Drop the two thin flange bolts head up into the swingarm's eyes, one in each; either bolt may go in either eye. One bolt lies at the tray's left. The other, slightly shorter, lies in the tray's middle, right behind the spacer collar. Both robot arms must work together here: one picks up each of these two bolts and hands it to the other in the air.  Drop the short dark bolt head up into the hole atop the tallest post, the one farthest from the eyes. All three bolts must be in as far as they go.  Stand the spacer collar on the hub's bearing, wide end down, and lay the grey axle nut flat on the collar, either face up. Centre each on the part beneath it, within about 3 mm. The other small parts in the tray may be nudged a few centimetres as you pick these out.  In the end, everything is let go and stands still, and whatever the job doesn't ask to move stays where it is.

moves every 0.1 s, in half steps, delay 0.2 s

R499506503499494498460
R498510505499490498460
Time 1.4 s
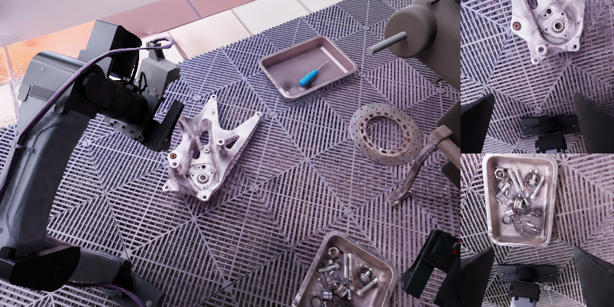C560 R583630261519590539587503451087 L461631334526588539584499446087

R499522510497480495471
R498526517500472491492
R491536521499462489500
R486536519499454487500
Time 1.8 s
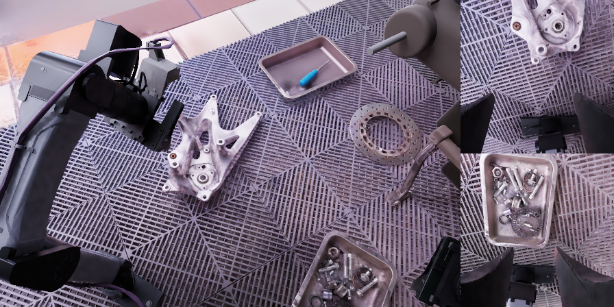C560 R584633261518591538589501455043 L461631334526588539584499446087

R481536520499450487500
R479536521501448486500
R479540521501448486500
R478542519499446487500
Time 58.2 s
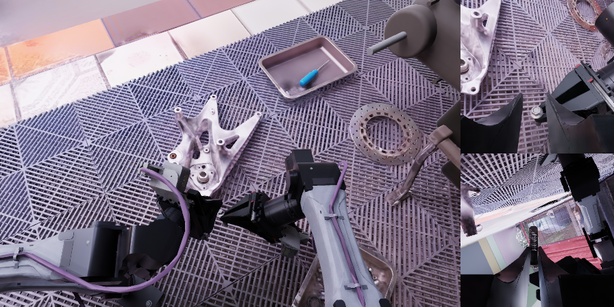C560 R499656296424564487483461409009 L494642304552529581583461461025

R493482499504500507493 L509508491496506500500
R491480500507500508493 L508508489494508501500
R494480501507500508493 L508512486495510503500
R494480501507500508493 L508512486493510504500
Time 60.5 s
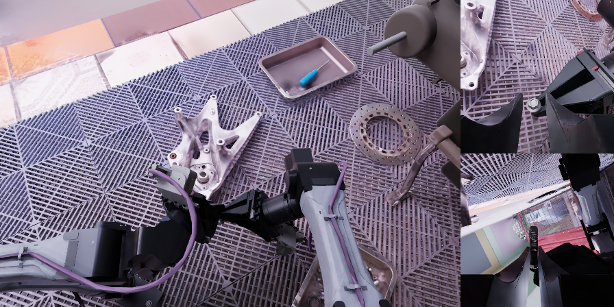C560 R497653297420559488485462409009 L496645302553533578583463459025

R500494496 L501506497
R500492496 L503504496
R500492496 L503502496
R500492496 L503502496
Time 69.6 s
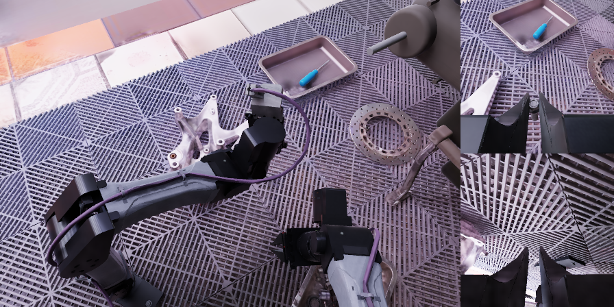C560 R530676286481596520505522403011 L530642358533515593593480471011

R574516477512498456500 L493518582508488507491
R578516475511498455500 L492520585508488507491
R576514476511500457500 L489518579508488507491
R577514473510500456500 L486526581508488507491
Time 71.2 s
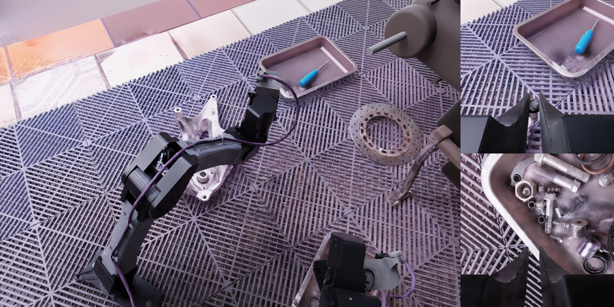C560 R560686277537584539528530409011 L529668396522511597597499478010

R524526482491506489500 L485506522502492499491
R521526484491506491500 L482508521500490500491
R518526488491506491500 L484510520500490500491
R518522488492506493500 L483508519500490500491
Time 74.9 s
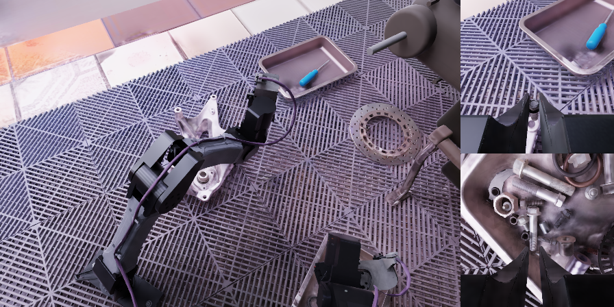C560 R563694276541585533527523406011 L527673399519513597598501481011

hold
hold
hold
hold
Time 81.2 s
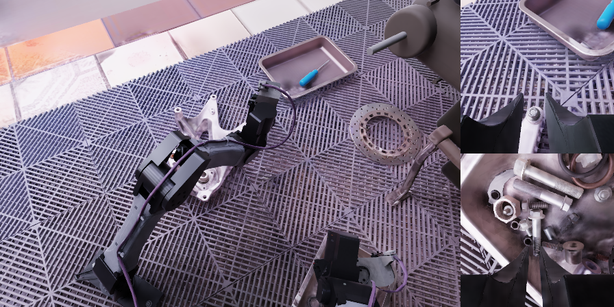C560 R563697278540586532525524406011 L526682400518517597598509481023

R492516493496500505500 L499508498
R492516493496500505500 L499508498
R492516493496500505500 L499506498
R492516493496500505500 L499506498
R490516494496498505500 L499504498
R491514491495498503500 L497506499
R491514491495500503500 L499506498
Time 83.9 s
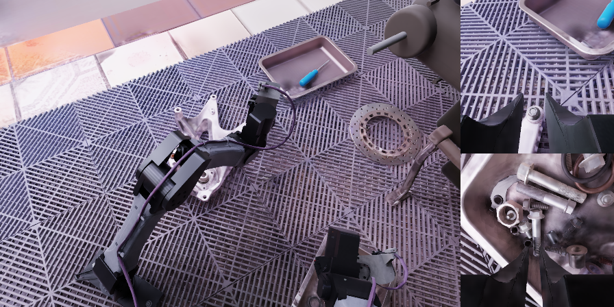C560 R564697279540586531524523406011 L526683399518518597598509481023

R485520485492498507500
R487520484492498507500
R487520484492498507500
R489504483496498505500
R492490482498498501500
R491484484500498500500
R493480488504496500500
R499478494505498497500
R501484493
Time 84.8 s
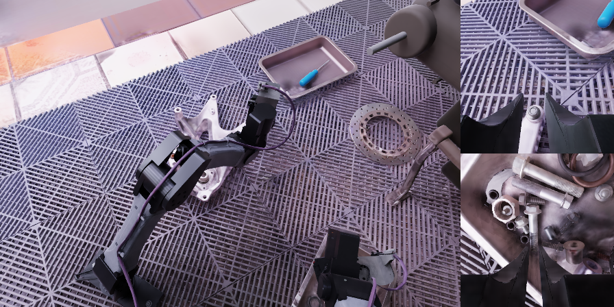C560 R563697278538587531524523406011 L526683399518518597598509481023

R501494490
R502498487498498497500
R501500486
R501502486
R501504486495498496500
R501504486495498496500
R501504486495498496500
R503504485495498496500
R503504485495498496500
R503504485495500496500
R501504486
R501504486495498496500
R503504485495500496500
R503504485495500496500
R503504485495500496500
R503504485495500496500
R503504485
R505502488
R503500494
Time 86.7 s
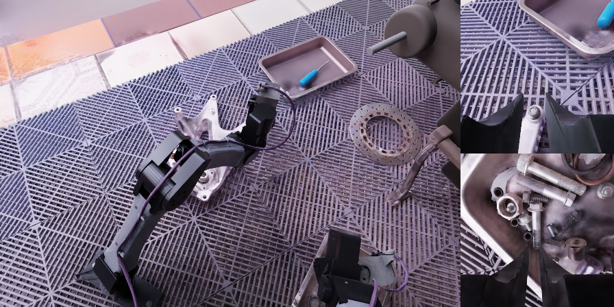C560 R562696278538587532524524406011 L526683399518518597598509481023

R503496496
R501496497
R501496497
hold
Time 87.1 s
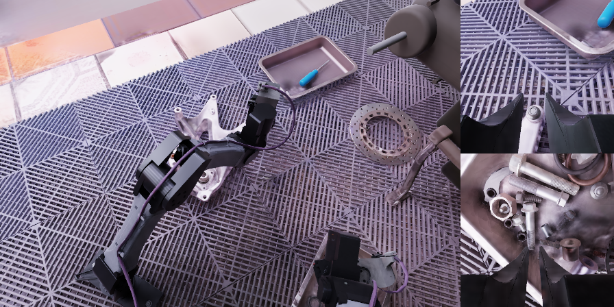C560 R563697277539587530524522405011 L526683399518518597598509481023

R502496499
R502496499
R502496499
R502496499
R502496499
hold
R501498502
R503500505
R502500508
R503500510503500498500
R503500510
R502500508
R500502504
R500502504
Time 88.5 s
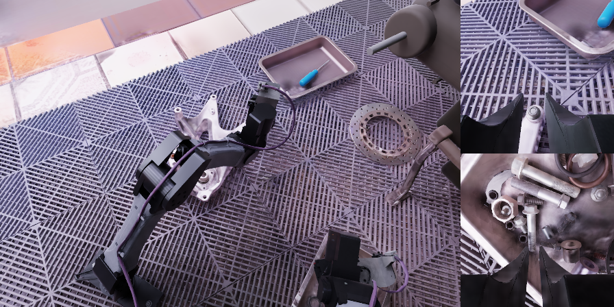C560 R563696277540587531524523406011 L526683399518518597598509481023

R500502504
R500502504
R500500504
hold
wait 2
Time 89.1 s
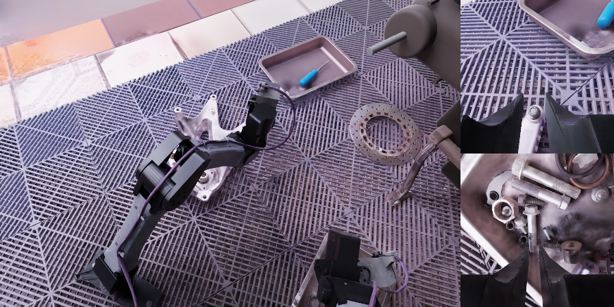C560 R563696278540586531524523406011 L526683399518518597598509481023

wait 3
R499504503
R498508501
R498512501497500502500
R496514497
R496514500
R497510502
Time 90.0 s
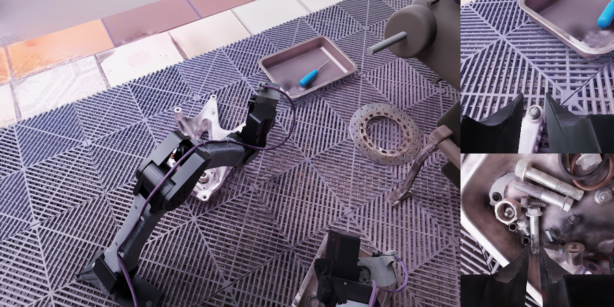C560 R563697278540586532524524406011 L526683399518518597598509481023

R495510503
R495510503497498504500
R496508500
R496508500
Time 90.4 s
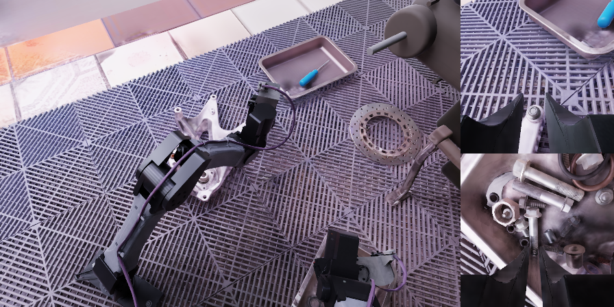C560 R563698279540586531524523406011 L526683399518518597598509481023

R496508500
R496508500
R496508500
R496508500
R496506500
R494502501
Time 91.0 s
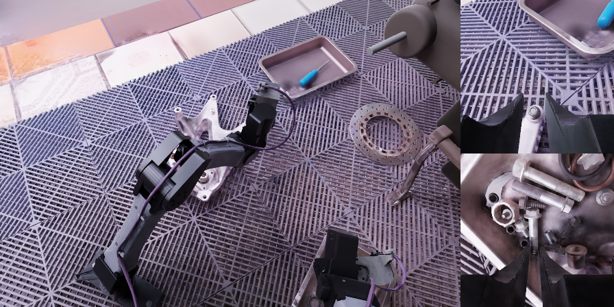C560 R563698278540586531524522406011 L526683399518518597598509481023

R494502501
R494502501
R495502503
R494502501
R494502501
R494502501
R494502501
R494502501
R495502503500500504489
R497500502501500502489
R498500501501500502492
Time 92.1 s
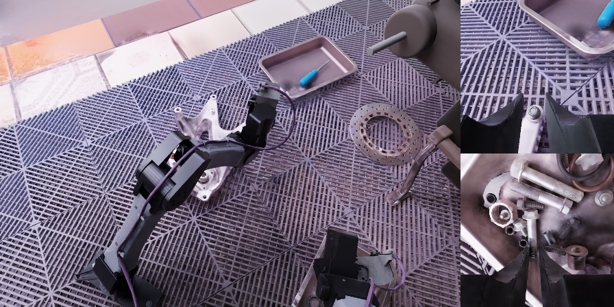C560 R563699278540587530524522405010 L526683399518518597598509481023

R498500501501500502493
R498500501501500502493
R498486505505500502493 L500492500
R499472510512500500493 L500482500502500499500
R499442519523500496493 L501464502504500495500
R500412525534500495493 L500446500508500493500
R494408547540488494493 L500424491506504490500
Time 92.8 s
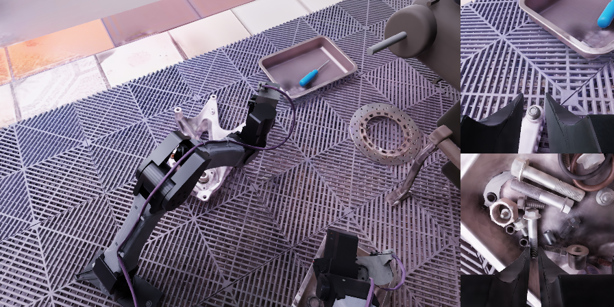C560 R563698279539587532524523406009 L526683399518518597598509481023

R482424563537478493493 L499404482505510488500
R483452548524480494493 L500404484507510487500
R474462551521472493493 L503402476505514484500
R468462566525466491493 L498416464498518485500
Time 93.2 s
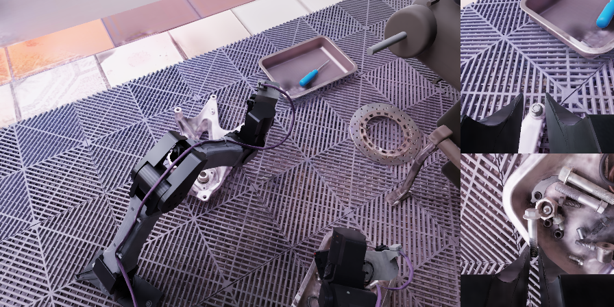C560 R561688286537579549530540413009 L525679398519518597597508479023

R473470550518472492493 L500436470498516488500
R466482546511468491493 L500430468496518484500
R462478560517464490493 L496434459494520485500
R452474570523458487493 L491434450491522484500
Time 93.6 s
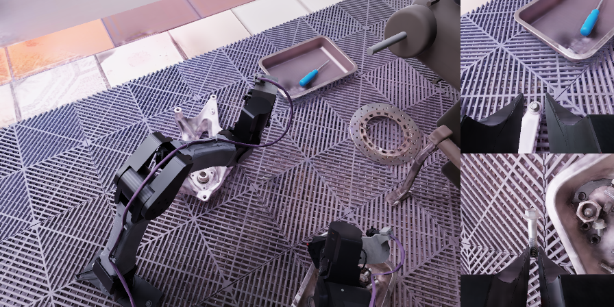C560 R557684294530572562543548424009 L525671393527518595596505472023

R448472570523454487493 L490428446492524482500
R445472565524454485493 L490432441491524480500
R442474564524454485493 L491442439489524481500
R439470564525454484493 L489452435489524483500
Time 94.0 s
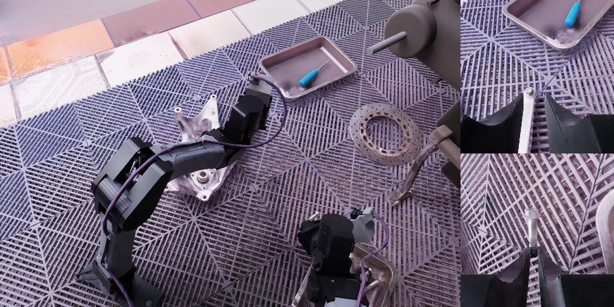C560 R549683304518564575560554440009 L523666385537523590593499462023

R439472559526454481493 L488456433487524484500
R438468557528456480493 L487460432487524484500
R436466554530456479493 L488460429486522483500
R436468549530456479493 L487466427484522484500
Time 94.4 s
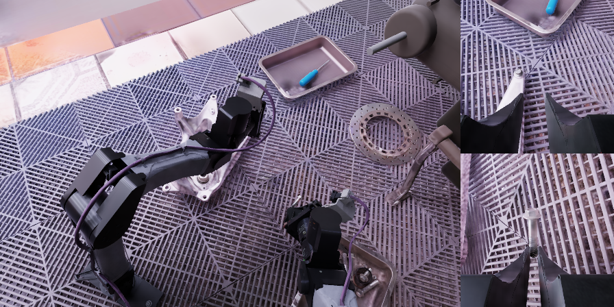C560 R540683313503553585575555463009 L521663374548528583588492452023

R437468547530456481493 L484470426484522484500
R436468542532458480493 L484474426484522484500
R433468540534458479493 L483480425482522485500
R433470535533460477493 L483484425483520486500
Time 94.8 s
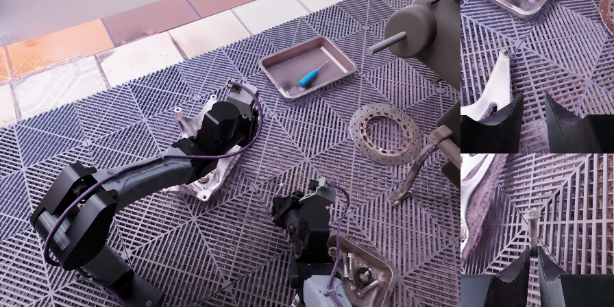C560 R531681320487540591585551489008 L518661363557533575582484445023

R437472531531464478493 L486484430483520486500
R454472524525474484493 L490482449489514488500
R462472519524478486493 L492484456489512488500
R467470518524482489493 L491488459488510491500
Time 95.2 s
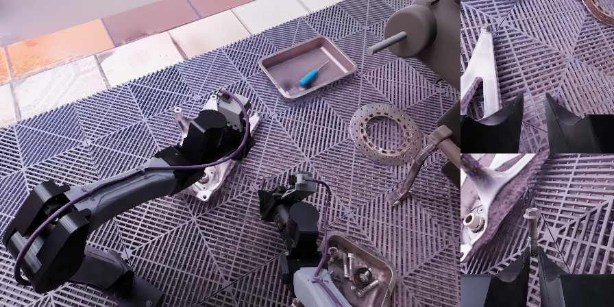C560 R521681324472529591589543514008 L516661352565537566575476439023

R467472518521482488493 L490490462489510492500
R474476515516488491493 L493484472493508492500
R478472514517490493493 L494484476495506491500
R479468516518492495493 L492486477494504494500
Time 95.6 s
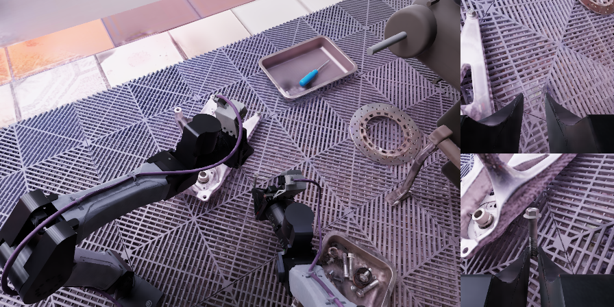C560 R517680325464523590589537526008 L515662346569539560572471437023

R479472516518490495493 L490488478494504494500
R481474515513492495493 L492486482496504493500
R483472514513494495493 L495486482496504493500
R483468514516494496493 L495488482494504494500
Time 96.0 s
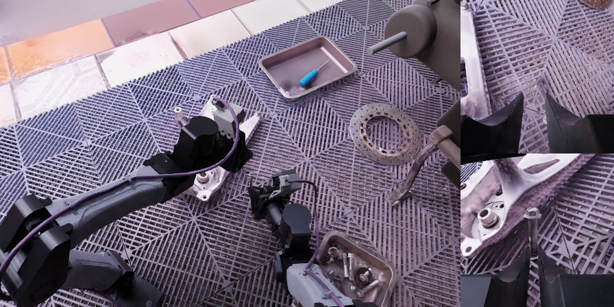C560 R514680325460520590589533532008 L514662343571540558570469436023

R484470513516494496493 L494488485494504494500
R487472514512496498493 L493488488495502496500
R491474512511498499493 L495486491
R491472512509500500493 L496484493
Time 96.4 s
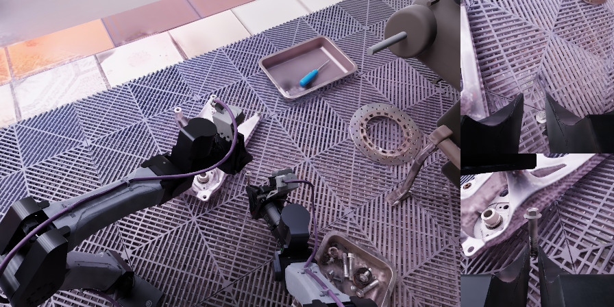C560 R513679326458517589588530536008 L514663341572541555569467435023

R492474511509500500493 L497482495499500494500
R493474513509500500493 L496482493499500494500
R495474512509500500493 L496482493
R495474512509500500493 L497482495
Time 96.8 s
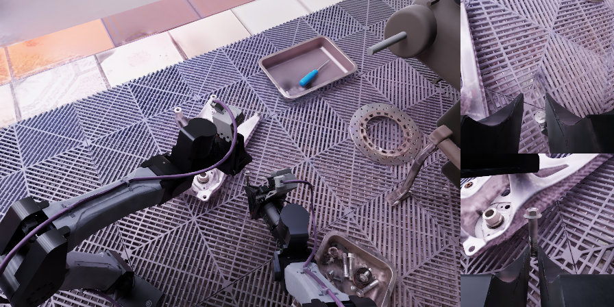C560 R512679326457517589588529537008 L514663341572542555569467435023

R495474512509500500493 L495482496
R495474512507500501493 L495482496
R495474512507500501493 L495482496
R495478512507500501493 L495482496
R496480509507500501493 L495482496
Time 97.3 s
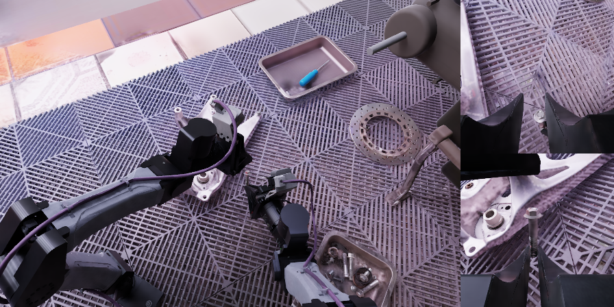C560 R512678326457516589588529537008 L514663341572542555568466435023

R496480509507500501493 L497486495
R495484507 L498494497
R495484507
R497484506
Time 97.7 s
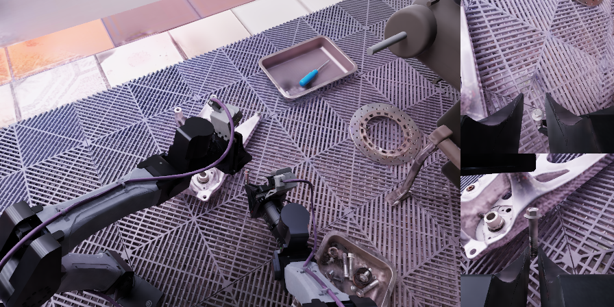C560 R512678326457515589588528538008 L513661340573540555568465435023

R497486506
R495486507
R497486506
R497486506
R497484506
R497486506
R497484506
R496486505 L503504496498502501500
R497486502505498502493 L502508492496504500500
R494482501507498501493 L503510489494504501500
R494480501507496501493 L505512488494504501500
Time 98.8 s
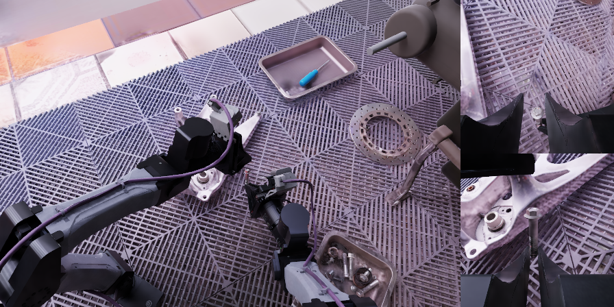C560 R512677326457515589588528538009 L513661340573541554568464435023

R497480502507498501493 L505512488494506501500
R497478504507500501493 L506512485494506501500
R500480504507502501493 L507510487494506501500
R500478504507502501493 L508510489494504501500
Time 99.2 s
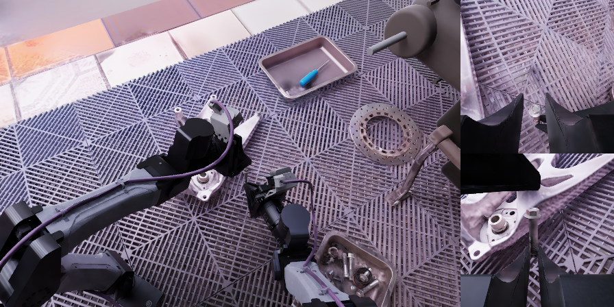C560 R511676326455513588587528540009 L513663338574543552566463435023

R500478504507502501493 L508510489494506501500
R502480503507502501493 L507508492
R502480503507502501493 L508506493
R502484503 L505504497
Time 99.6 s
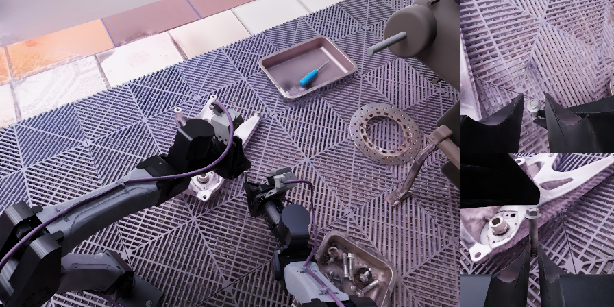C560 R511675326455511589587527541009 L513664337575545549565461435023

R501486502 L506504499
R501488502 L506504499
R501488502 L504504500
R501488502 L504504500
R501488502 L504504500
R501488502 L504504500
R501490502 L504504500
R501490502 L504504500
R501490502 L504504500
R501490502 L504504500
R501490502 L504504500
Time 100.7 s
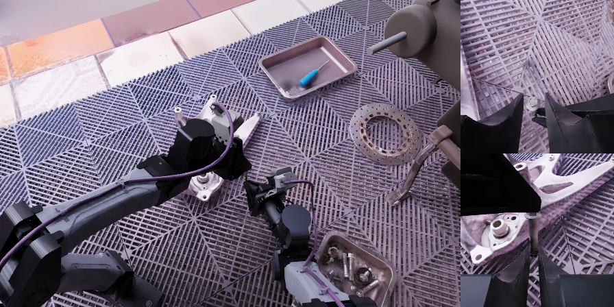C560 R511674327455509589587526541009 L513664336576545548565461435023

R501490502 L503502501
R500490500
R500490500 L502496503
R500490500 L501498502
R500490500 L501496502
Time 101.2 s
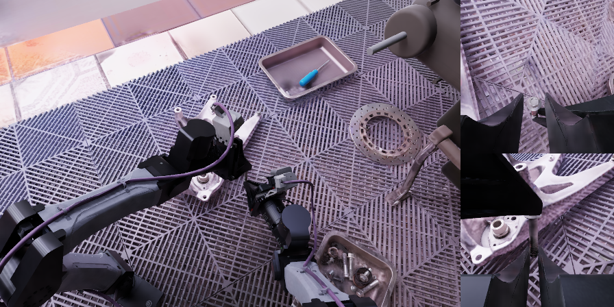C560 R511674327455509589587526541009 L513665336575546547565460435023

R500490500 L501496502
R500492500 L501496502
R500492500 L501496502502500499477
R500492500 L503496501502500499477
R500492500 L501496502502500499491
R500492500 L501496502502500499491
R500492500 L501496502502498499491
